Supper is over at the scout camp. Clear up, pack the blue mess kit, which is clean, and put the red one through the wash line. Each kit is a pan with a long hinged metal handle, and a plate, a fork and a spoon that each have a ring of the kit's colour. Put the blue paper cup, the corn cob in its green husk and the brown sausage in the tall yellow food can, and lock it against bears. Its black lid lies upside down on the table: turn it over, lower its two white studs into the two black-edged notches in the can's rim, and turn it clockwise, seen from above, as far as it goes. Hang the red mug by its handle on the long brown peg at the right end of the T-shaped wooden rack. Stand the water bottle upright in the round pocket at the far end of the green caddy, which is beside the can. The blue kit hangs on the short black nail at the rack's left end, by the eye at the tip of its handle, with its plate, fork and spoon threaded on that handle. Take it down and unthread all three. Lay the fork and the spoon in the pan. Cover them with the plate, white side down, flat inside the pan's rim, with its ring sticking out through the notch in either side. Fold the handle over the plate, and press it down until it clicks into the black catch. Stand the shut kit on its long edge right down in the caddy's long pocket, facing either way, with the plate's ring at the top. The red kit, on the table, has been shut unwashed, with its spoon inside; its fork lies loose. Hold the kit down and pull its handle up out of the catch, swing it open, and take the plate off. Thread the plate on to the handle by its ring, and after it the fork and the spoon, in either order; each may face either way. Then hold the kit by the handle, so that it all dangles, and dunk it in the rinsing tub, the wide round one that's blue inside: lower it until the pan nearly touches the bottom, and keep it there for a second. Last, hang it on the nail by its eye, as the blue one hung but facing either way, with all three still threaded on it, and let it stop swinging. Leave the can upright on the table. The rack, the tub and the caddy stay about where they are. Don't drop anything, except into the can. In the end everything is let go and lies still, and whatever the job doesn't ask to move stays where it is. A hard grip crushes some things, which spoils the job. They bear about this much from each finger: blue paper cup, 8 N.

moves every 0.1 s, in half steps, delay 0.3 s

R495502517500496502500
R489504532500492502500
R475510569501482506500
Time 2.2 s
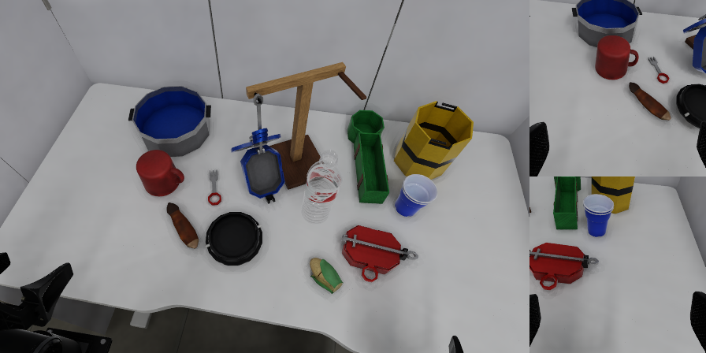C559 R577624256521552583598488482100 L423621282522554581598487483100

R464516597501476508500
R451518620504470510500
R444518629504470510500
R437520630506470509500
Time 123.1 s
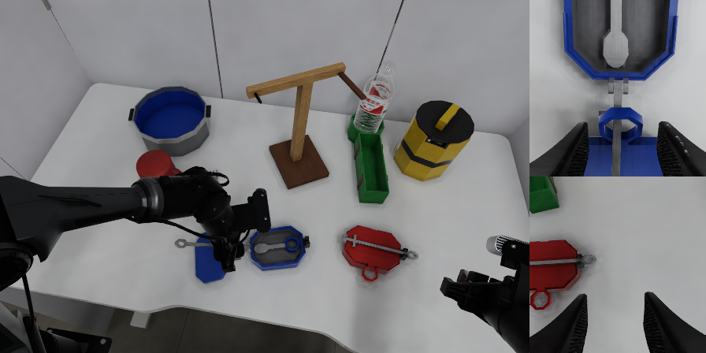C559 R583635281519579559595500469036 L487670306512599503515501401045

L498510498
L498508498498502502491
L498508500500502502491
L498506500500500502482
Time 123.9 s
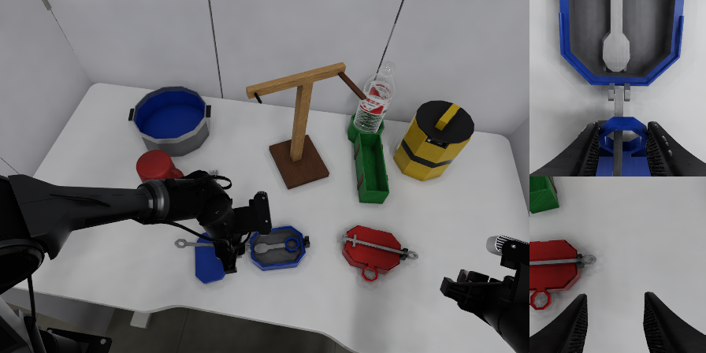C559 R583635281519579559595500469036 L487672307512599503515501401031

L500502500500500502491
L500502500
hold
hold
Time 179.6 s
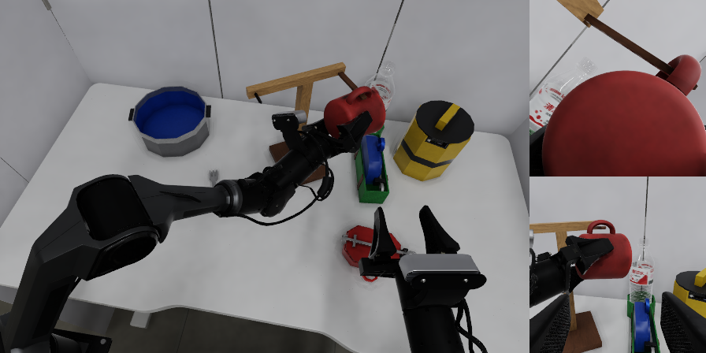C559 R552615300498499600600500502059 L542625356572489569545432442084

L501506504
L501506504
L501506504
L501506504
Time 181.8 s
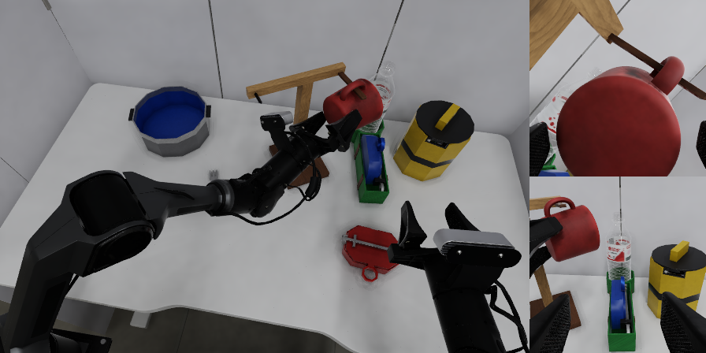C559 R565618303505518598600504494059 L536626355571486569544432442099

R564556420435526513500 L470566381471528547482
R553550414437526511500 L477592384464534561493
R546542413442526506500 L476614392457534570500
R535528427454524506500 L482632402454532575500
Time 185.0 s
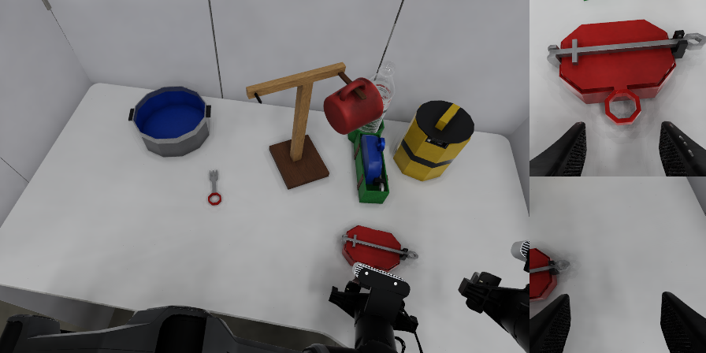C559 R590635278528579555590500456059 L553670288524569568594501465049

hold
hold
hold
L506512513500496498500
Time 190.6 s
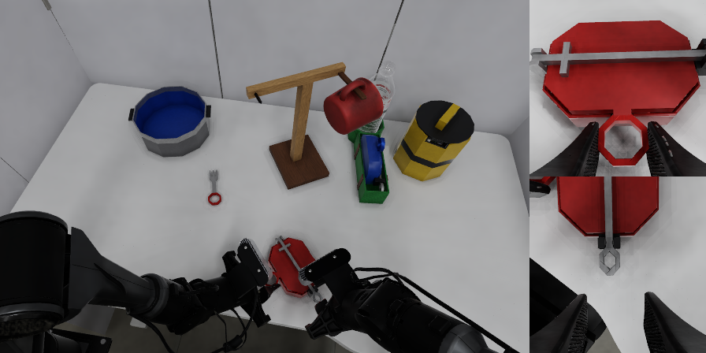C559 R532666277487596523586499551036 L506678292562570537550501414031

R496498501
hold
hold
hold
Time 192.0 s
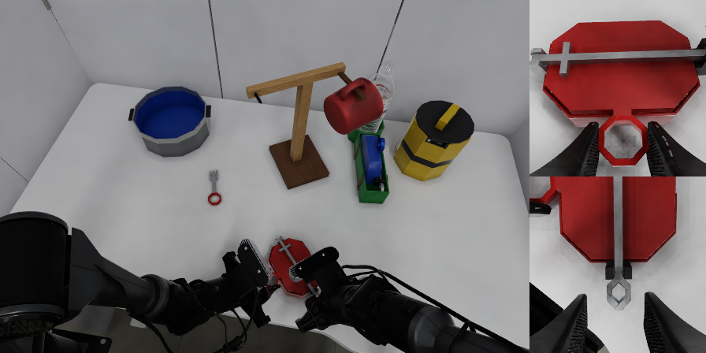C559 R528674281485596524586501551036 L506678292562570537550501413031

R511514494
R513510492497502496495
R512510490497502496495
R512510490497500496492
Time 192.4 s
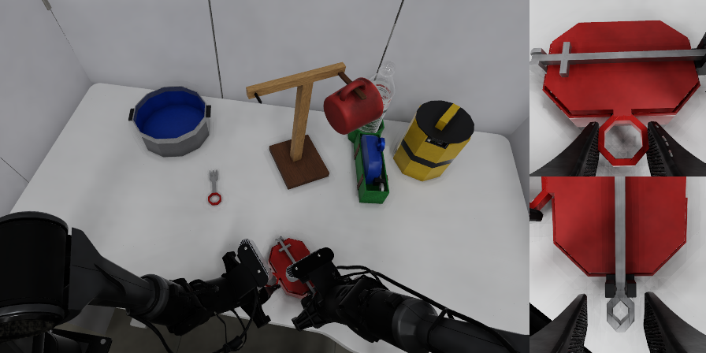C559 R527677282484596525586501552036 L506678292562570537550501413031

R512508490497500496492
R509506492498500498492
R506504497500500498492
R504502497500500500492
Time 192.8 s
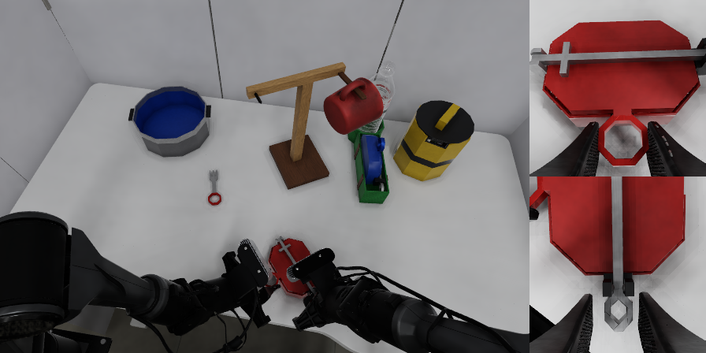C559 R528678282485596524586501551027 L506678292562570537550501413031

R502502500500500500492
R500500500500500500493
R500500500500502500495
R500500500500502500495
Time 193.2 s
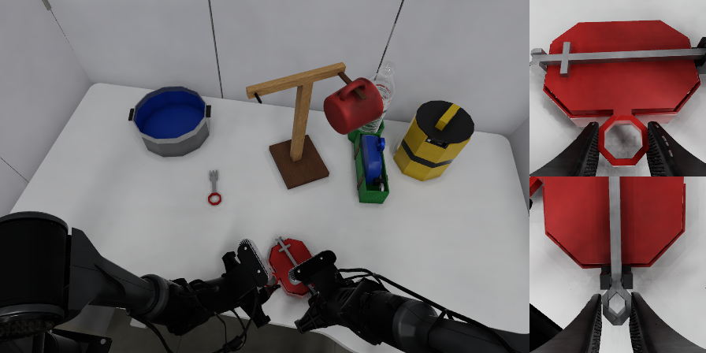C559 R529678281486596524586500551017 L506678292562570537550501413031

R500500500500500500506
hold
hold
hold
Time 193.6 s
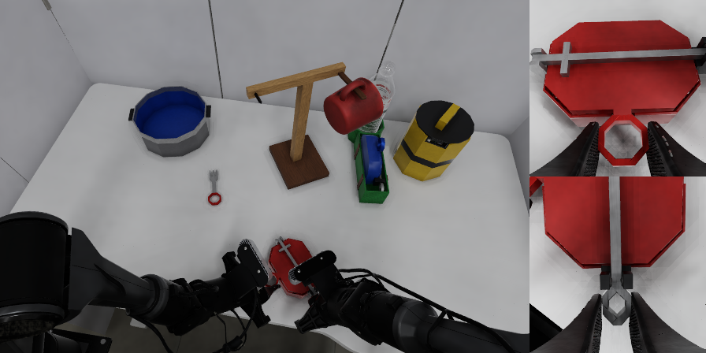C559 R529678281486596524586500551017 L506678292562570537550501413031

R500488500502500502500
R498474500505500503500
R497456505509500505500
R493444507511500506500
R488430516514500510500
R486422523516502512500
R481416532518502513500
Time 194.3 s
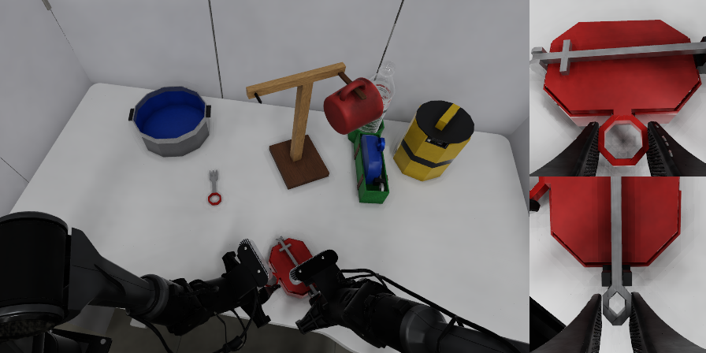C559 R529675281484595526585499552017 L506678292562569537550501413031

R476414538520500513500
R471416547520500513500
R466418554523502514500
R464420561523502514500
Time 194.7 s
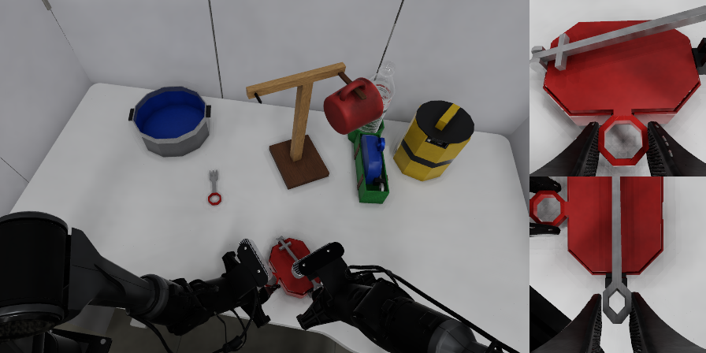C559 R527665283480592533586500552017 L506678292562569537550501414031

R461422567525502516500 L503500495
R456426574525500516500 L503500493
R454430579525502518500 L505500493
R451440583523502516500 L505500493
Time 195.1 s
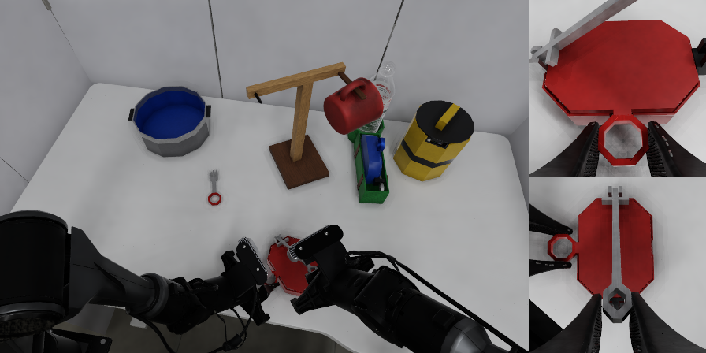C559 R523656290476588540586499552017 L505678293561570538552501414031

R451452583521502515500 L505500493
R453466583516502512500 L503500493
R456476578514502510500 L503500493
R458486576509502507500 L503500495
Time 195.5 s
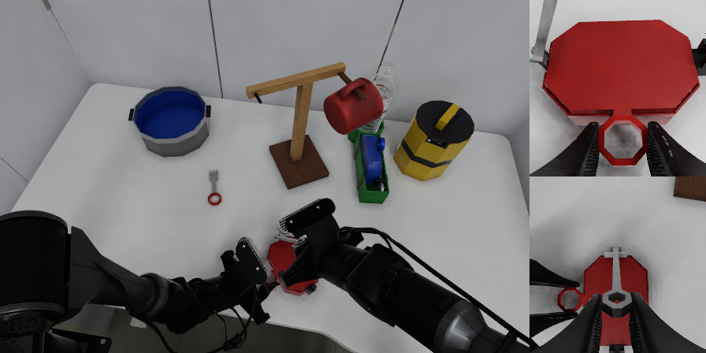C559 R517647300470582550586500552017 L505678293561570538552501415031

R460494574
R460504574
R462510573
R463518571
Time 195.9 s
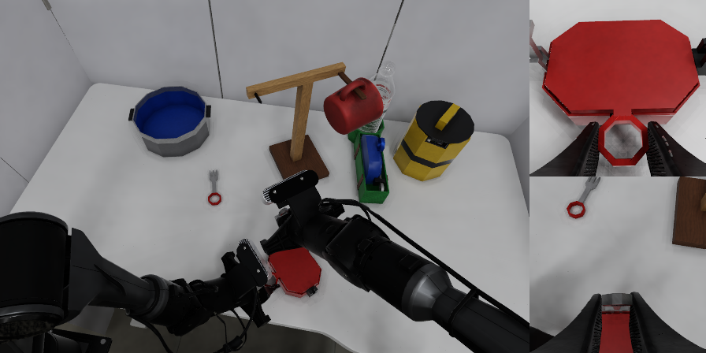C559 R509644312467577555586500551017 L506678292561570537551501414031

R463524569 L499500504
R464530565
R466536562 L499500504
R467542558
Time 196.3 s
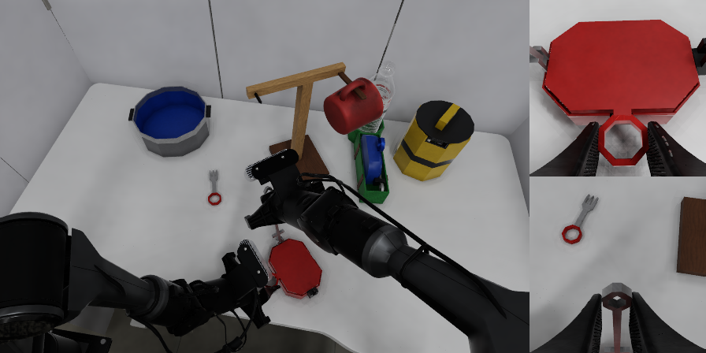C559 R503647324467577555586500551017 L506678292562570537550501414031

R468546554
R475544545
R478540538
R485530531
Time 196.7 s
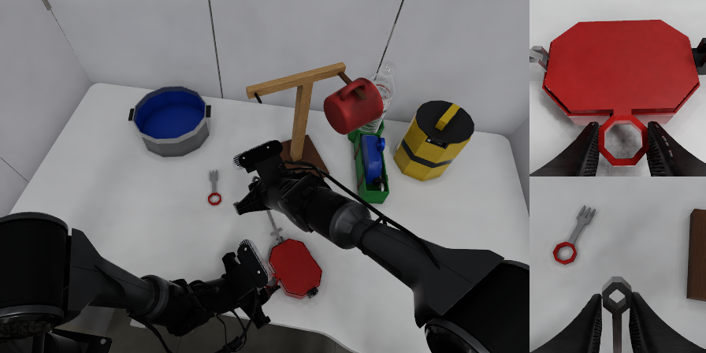C559 R498655333467577555586500551017 L506678292562570537550501414031

R488522526
R493508517
R496498513
R498492511504500501517
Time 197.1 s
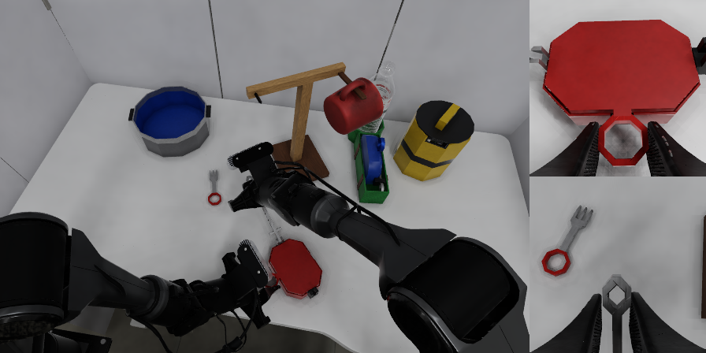C559 R494663338467577555586500551017 L506678292562570537550501414031

R497492509504500501517
R495490509504498501510
R495488509
R495488507
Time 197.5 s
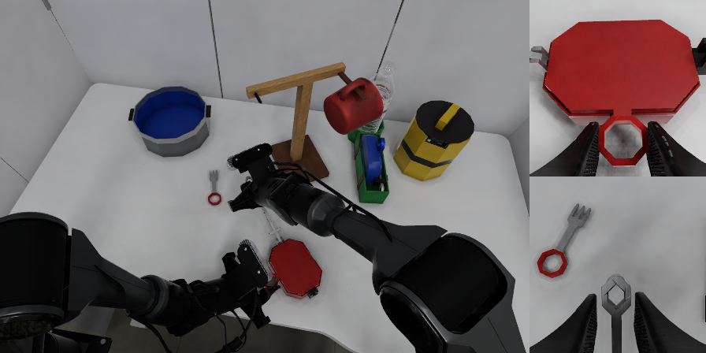C559 R494664339468577554586500551028 L506678292562570537550501414031

R495490507
R497492505
R498494502
hold
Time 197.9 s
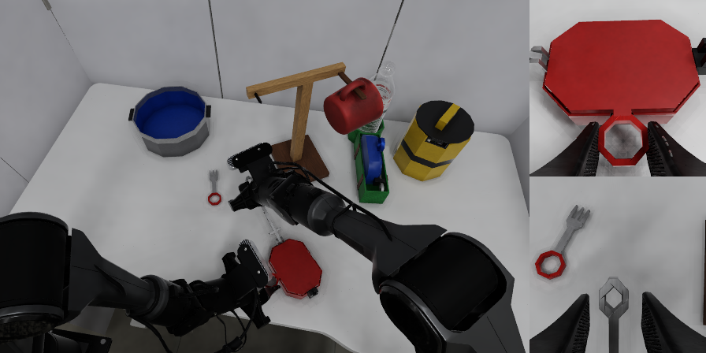C559 R494664339467577555586499551033 L506678292562570537550501414031

hold
R504484489
R509472478
R531454464498504500500
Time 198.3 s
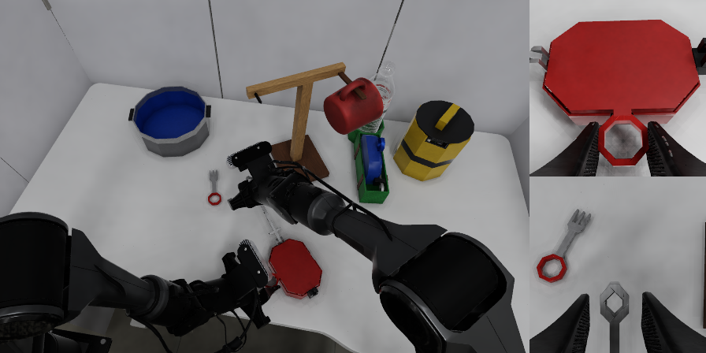C559 R494664340467576555586500552033 L506678292562570537550501414031

R551448451496506501500
R584454441492514499500
R608462439490520500500
R625472435490524500500 L502490500
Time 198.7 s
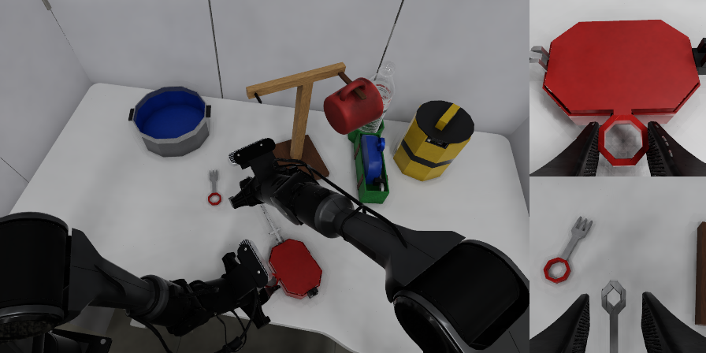C559 R496657337466575557586500551033 L506678292562570537550501414031

R631478432490526500500 L504480501
R630482426488528500500 L505462503
R629484424488530500500 L505444507
R627486420490530500500 L508428525493492493490
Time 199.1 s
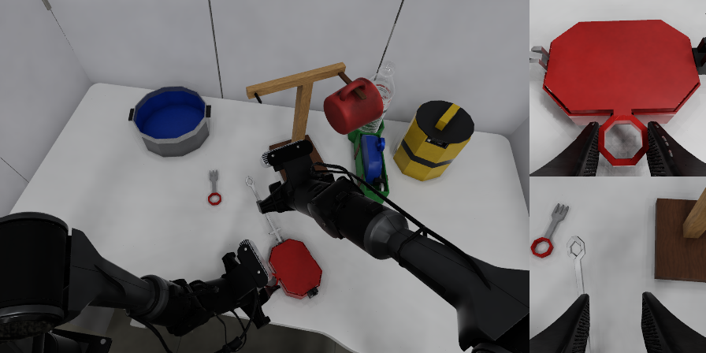C559 R512649329471576559591502542033 L506678292561570536550501413031

R626488418490530500500 L511420543488486490490
R624490415492532499500 L509416565480478487490
R623492413491534497500 L507412578473474484490
R621494409491534497500 L499408591467468485490
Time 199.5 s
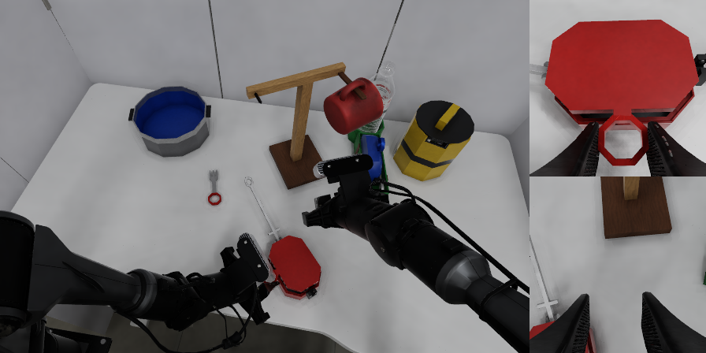C559 R533643318480577560596504526033 L505672293560572535551500414031

R621496409493536497500 L494406598463464484490
R618498405493536497500 L483408602461460486490
R613498402493538495500 L474408602459456487490
R600500406493536495500 L467420593458454489490
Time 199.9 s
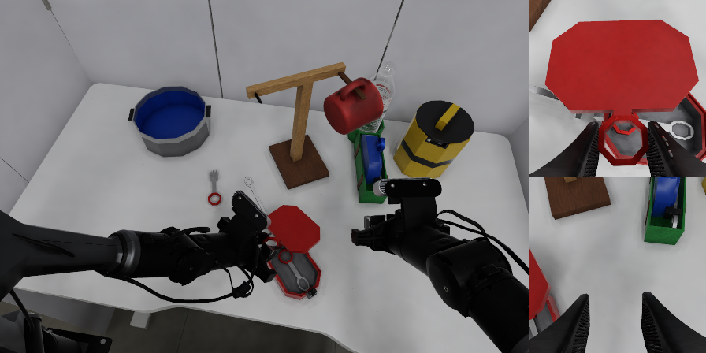C559 R554639306492578563600505507033 L505660307558574534565483426031

R587502413491534495500 L461430584458454493490
R569504426491528495500 L457448572459456499490
R556506434491524497500 L456466562458458501490
R540508447491518497500 L457494556454456506490
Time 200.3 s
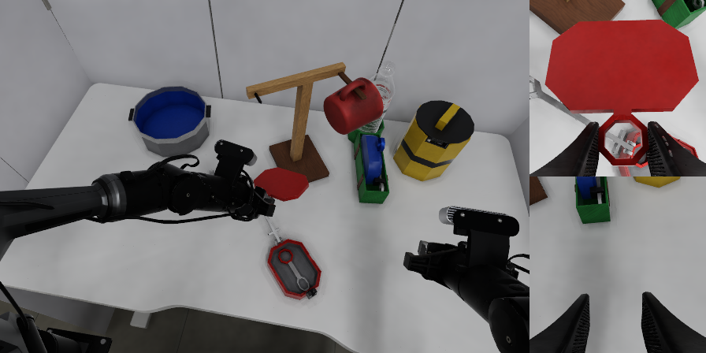C559 R572636292507577563599503485033 L501649324554578531580464451031

R528510459492514499500 L458512552451456508490
R512512474492508499500 L465526548453456510490
R503514481494502501500 L471534543455458512490
R498512486 L478538540461460511490
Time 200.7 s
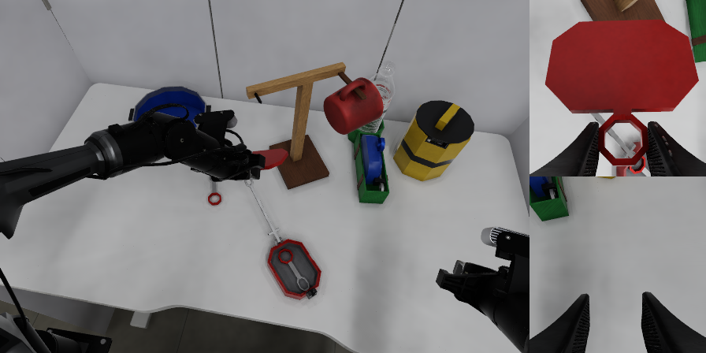C559 R582634284518577561596501471033 L494645335545586524589458483031

R498512488 L485536541465462510490
R496514490494500501500 L490526538473466507490
R498514490494500501500 L493516534478472504490
R498512490 L504510512486482502490
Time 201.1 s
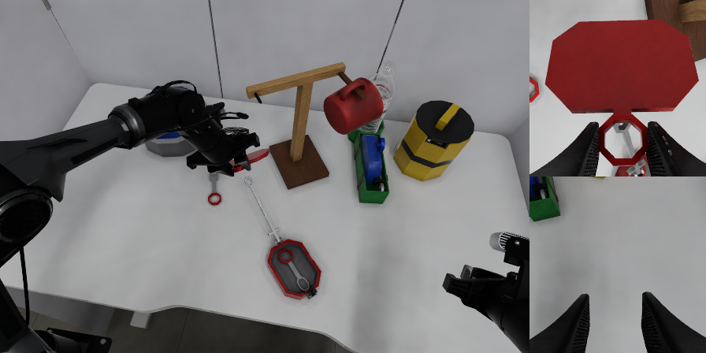C559 R583633282520577561595500469033 L489653343535593511592464515031

R499508494 L515510491492488501490
R499504496 L519508479498494500490
L522506474
L517500481
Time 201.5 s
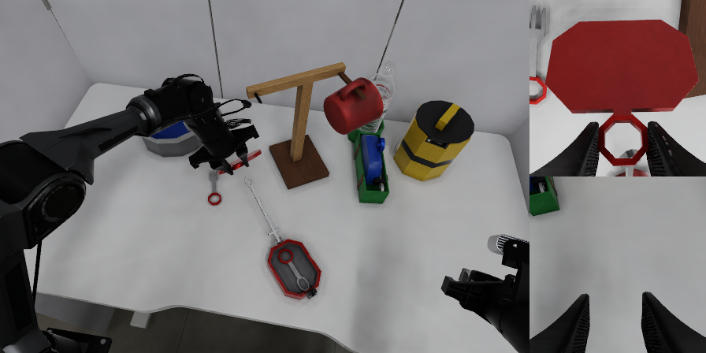C559 R583635281519578559595500469033 L488658347530595504589470534031

L511492492
L508484499
L506484501
L506484501
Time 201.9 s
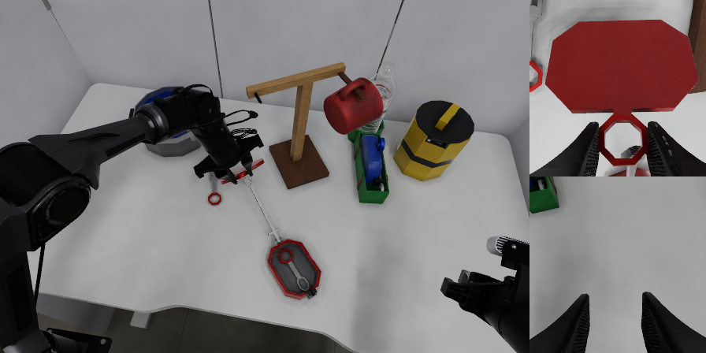C559 R583635281519578559595500469033 L490661343529596502589472536031

L506484501
L506486499
L504490499
L502496500
hold
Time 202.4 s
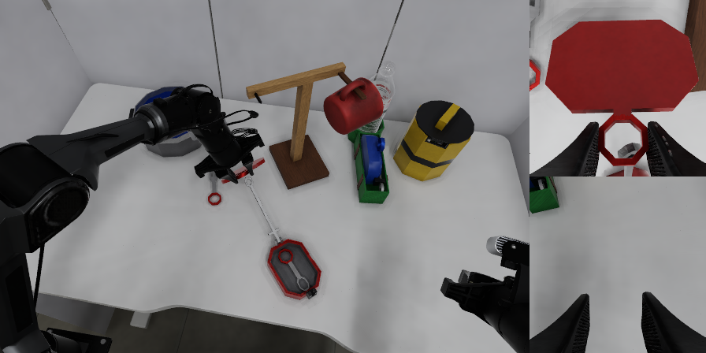C559 R583635281519578559595500469033 L490660343530595503589471536031

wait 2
L505506495
L511512490500502500490
L515516483
L517518479504500501490
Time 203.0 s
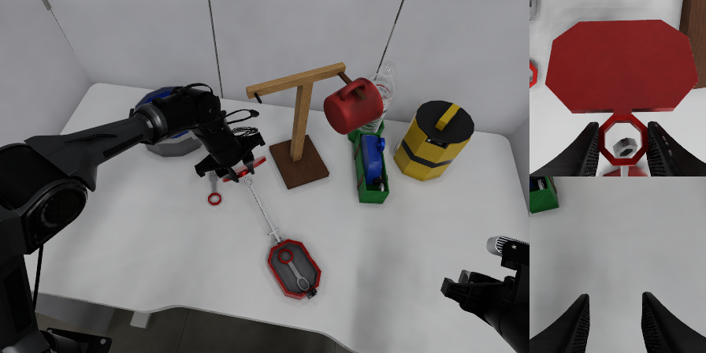C559 R583635281519578559595500469033 L491659343530595504589470535031

L518518475505498503490
L518516475507498503490
L520516472511494506490
L521518470516492510490
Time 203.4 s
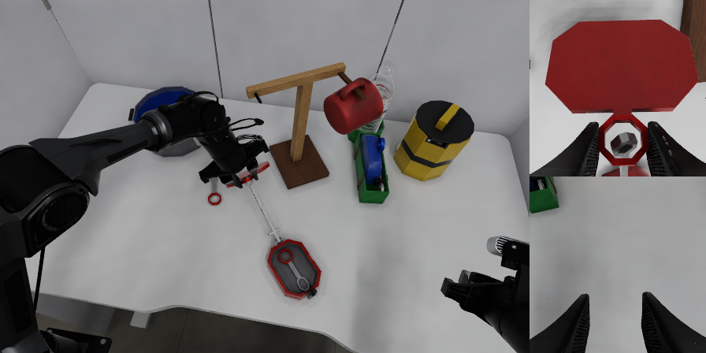C559 R583635281519578559595500469033 L493662340530595505589471535031

L521518468520490513490
L521518468523488516490
L519518470523486516490
L518518473523486516490
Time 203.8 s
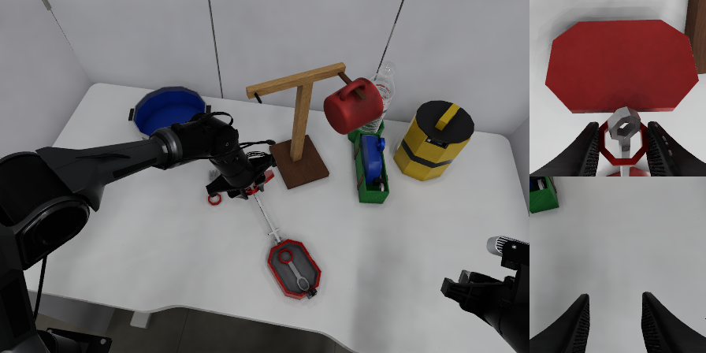C559 R583635281519578559595500469033 L496665335525596512590473535031

L518518473521488517490
L518522473517488517490
L515528469515488518490
L513530467513488520490
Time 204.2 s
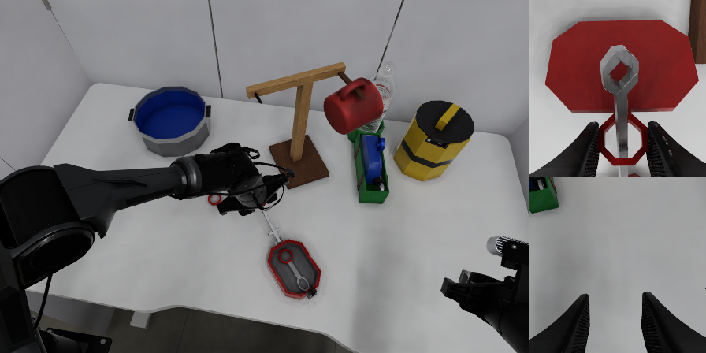C559 R583635281519578559595500469033 L500667329515595526590476537031

L510524472513490518490
L507518481511490516490
L501510492508492511514
L496506501503494508513
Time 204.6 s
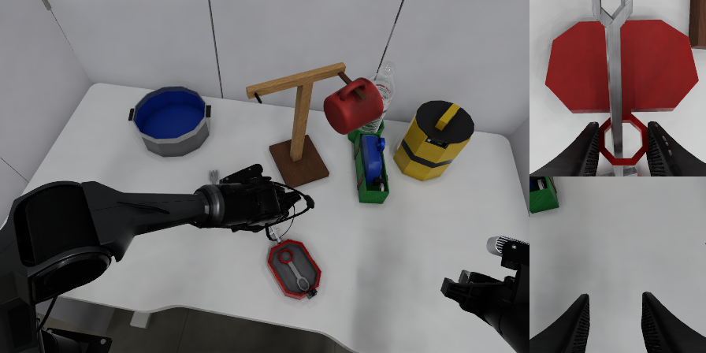C559 R583635281519578559595500469033 L504671324506593535590479539031

L495504505501496506511
L493506505501498506500
L492508503501498506500
L492508501501498506500
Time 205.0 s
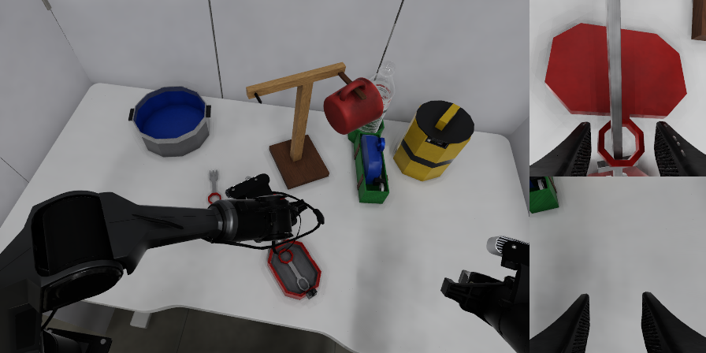C559 R583635281519578559595500469033 L505672321502592539589481540042

L492506501
L496504501
hold
hold
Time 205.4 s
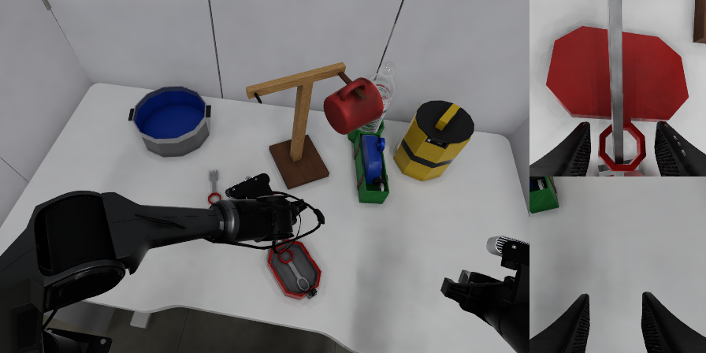C559 R583635281519578559595500469033 L505672322500592540589482541043

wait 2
R487508506498494500495 L501482492
R473518511494486501495 L500466486
R443536522490472502495 L497450480500502500500
R424550531486462502500 L495436481500504498500
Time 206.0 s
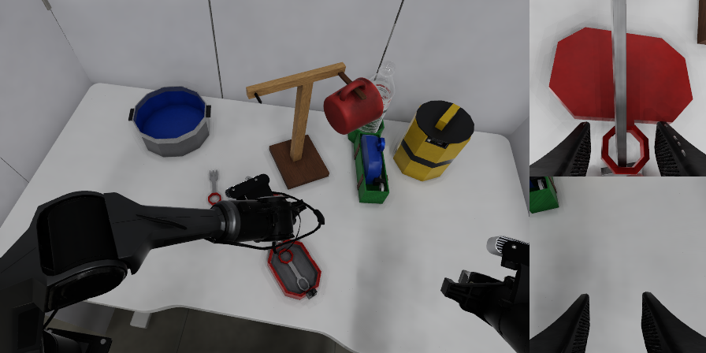C559 R583635281519578559595500470032 L504672322499592540590483541043

R405560538484454501500 L487444492500512498500
R395564542484450501500 L476458504502518500500
R387566541484450499500 L464474512502524502500
R383566538484450499500 L458486517502528502500
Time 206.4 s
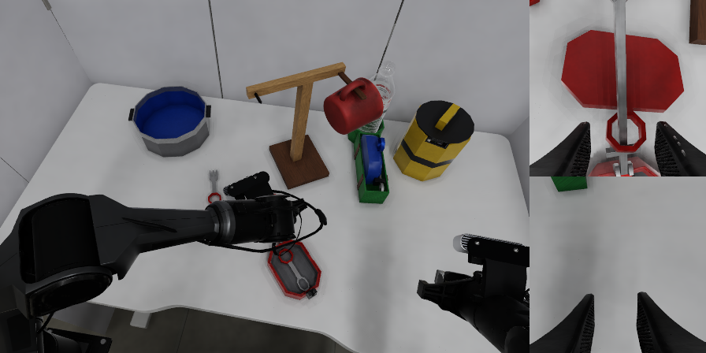C559 R573641284508582556599500486027 L504665320499591541590483540043

R382566534486452498500 L448486527504542499500
R382560534488456498500 L439484533508554499500
R386550535491460497500 L425488537512568500500
R394544532494464499500 L417496538514576502500
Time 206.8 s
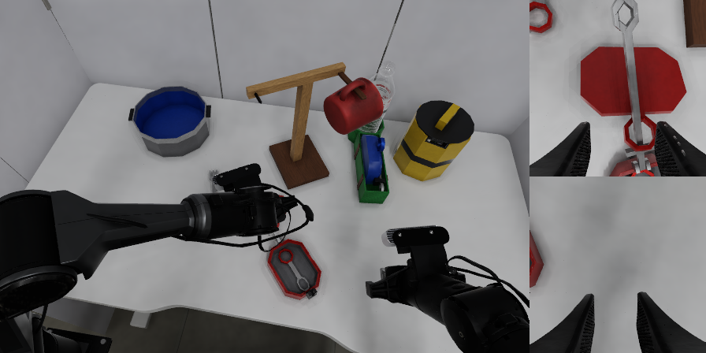C559 R555653289493589545599500514027 L498661321502591541595485528043

R409536527496472499500 L416516542521578503500
R423532523498476498500 L420534544525578502500
R436524517498482500500 L430548540527568504500
R446520515500484500500 L436554539531562503500
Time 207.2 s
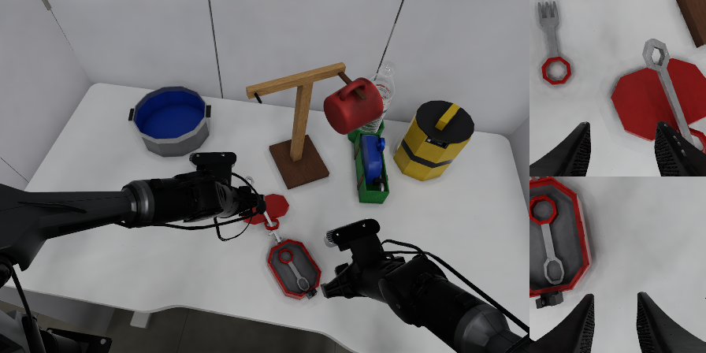C559 R538663292486593535593500536027 L485660327516590541599486492043

R452518514500486500500 L450544531531548501500
R452516514500486500500 L461538523527540502500
R458514513500488500500 L474524514523528502500
R459512511500490500500 L484514511518520501500
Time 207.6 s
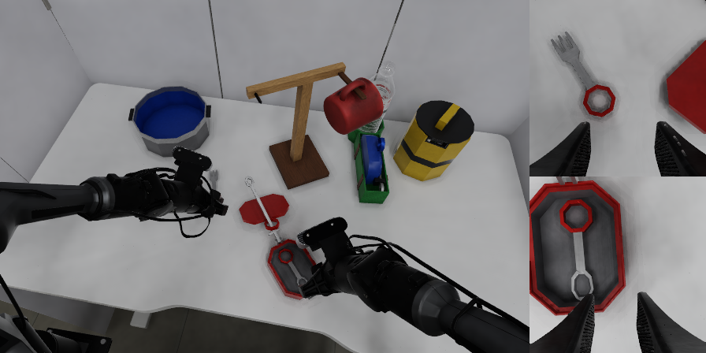C559 R529668294484594531589500545027 L471669333529585543589492455043

R471506509502494502500 L491504508512508498500
R481502507 L495502505506502497500
R487500508 L496500503
R489500508 L496502501
